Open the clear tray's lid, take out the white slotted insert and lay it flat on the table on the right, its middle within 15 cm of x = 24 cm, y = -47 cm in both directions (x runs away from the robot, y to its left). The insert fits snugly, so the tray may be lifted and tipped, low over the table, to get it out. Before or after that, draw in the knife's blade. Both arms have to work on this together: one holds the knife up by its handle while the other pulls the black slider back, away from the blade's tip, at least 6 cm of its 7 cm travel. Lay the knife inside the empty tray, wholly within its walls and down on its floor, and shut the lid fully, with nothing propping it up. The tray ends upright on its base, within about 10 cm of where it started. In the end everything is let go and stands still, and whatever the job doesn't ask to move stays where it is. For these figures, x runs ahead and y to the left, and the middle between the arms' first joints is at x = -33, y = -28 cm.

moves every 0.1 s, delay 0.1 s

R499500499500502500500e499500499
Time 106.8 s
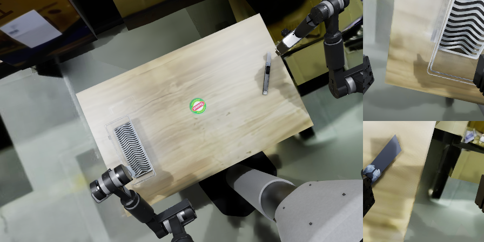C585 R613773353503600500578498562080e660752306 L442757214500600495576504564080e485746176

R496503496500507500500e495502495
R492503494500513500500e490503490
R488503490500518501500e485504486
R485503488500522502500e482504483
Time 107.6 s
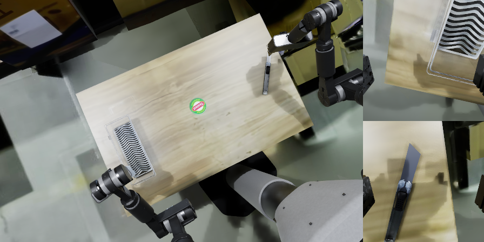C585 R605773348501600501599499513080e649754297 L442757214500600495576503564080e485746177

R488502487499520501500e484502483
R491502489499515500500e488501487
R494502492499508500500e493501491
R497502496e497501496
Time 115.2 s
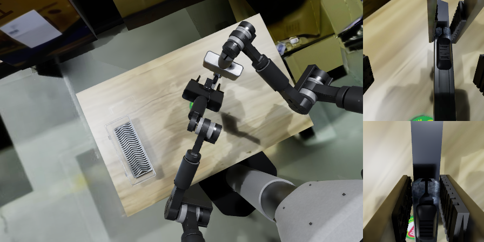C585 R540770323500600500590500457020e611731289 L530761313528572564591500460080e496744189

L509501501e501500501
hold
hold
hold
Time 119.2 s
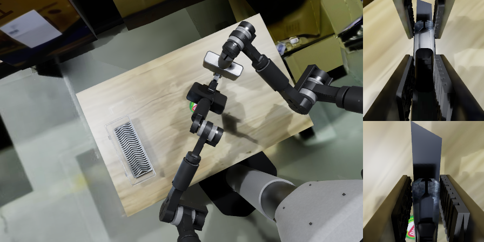C585 R540770323500600500590500457021e611731289 L533766311530571564590500456015e492744186

L494501488
L495501488e501508489
L494501488e503508489
L495501489
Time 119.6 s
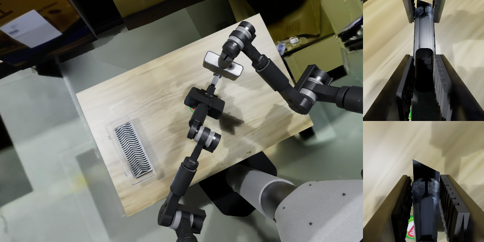C585 R540770323500600500590500457021e611731289 L531766307530571564590500457015e490747182

L495500489
L494500488
L494500488
L497501493
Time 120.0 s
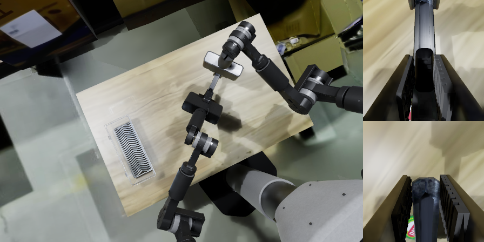C585 R540770323500600500590500457021e611731289 L529766302530571564590500457015e490749178

L499501498e505504498
Le506503500
L501500500500500500525
L500500500500500500525
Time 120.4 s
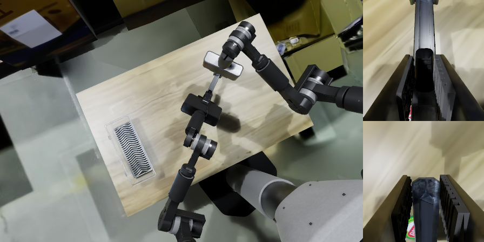C585 R540770323500600500590500457021e611731289 L528766301531571564590500457019e490750177

L500500500500500500515
hold
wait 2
L500494500
L500488500
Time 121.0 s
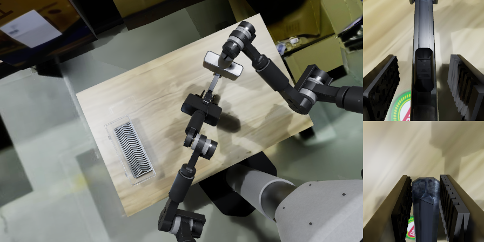C585 R540770323500600500590500457021e611731289 L529766301531571564590500456039e490750177

L499487498
L498486497
L497486496
L497486496
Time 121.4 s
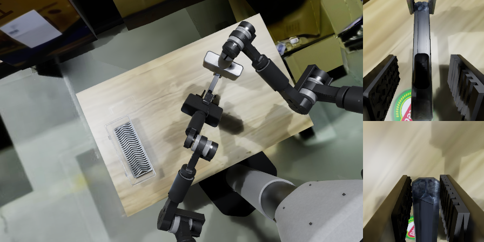C585 R540770323500600500590500457021e611731289 L529761300531571564590500456039e489749178

L497487495
L497487495
L498492498
L499498500
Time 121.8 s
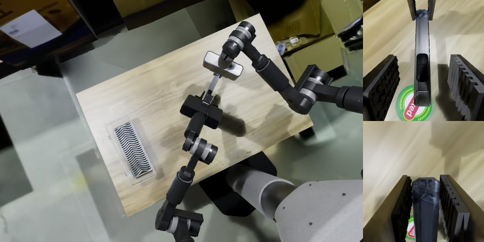C585 R540770323500600500590500457021e611731289 L527756298531571564590501456039e488748179

hold
hold
L497502500500499501500e501500500
L489507500498497503500e503501500
L479513499496494506500e506502502
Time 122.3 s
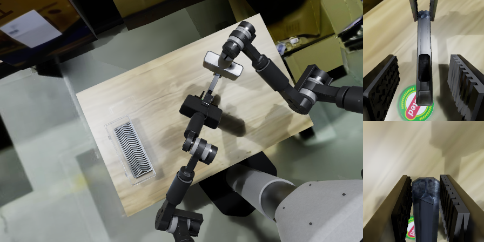C585 R540770323500600500590500457021e611731289 L526756298529571564590502457039e488748179

L468517498494491509500e509503502
L461520495493488512500e512503503
L455521491491486514500e514504503
L450522485489484514500e516504504
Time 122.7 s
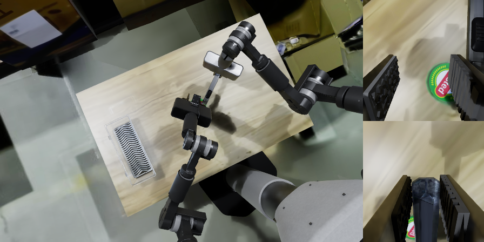C585 R540770323500600500590500457021e611731289 L510764296506580559595514471039e492749179

L447519479489481515500e517504503
L447515472489480516500e518505503
L452510467488480515500e519504503
L454506461488478515500e520503504
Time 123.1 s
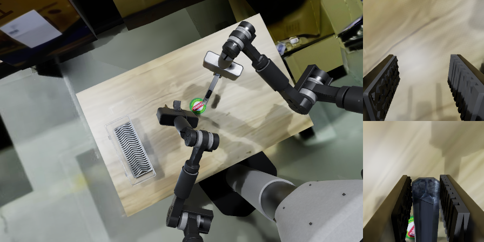C585 R540770323500600500590500457021e611731289 L486771285471586541594534495039e498751181

L461501458489478515500e519503503
L468496456489479514500e518503503
L477493457490480513500e517502503
L483490461492481512500e515502502
